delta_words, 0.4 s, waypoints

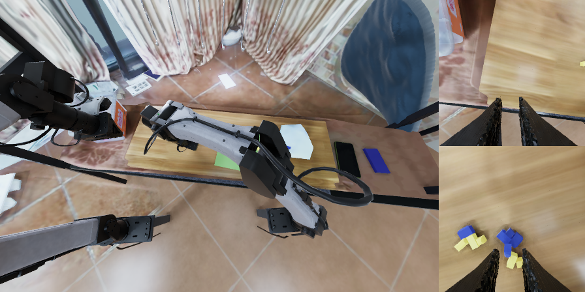R -104 514 246, 11 95 30, 93 1 -37, 26. L -347 420 226, 11 97 22, 98 -15 14, 20. Camera 555, 1 92 40, 100 -2 0

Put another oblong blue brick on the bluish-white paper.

R left 3 down 3 away 4 tipaway 1 tipleft 1 close 1 L right 0 tipleft 1 open 1
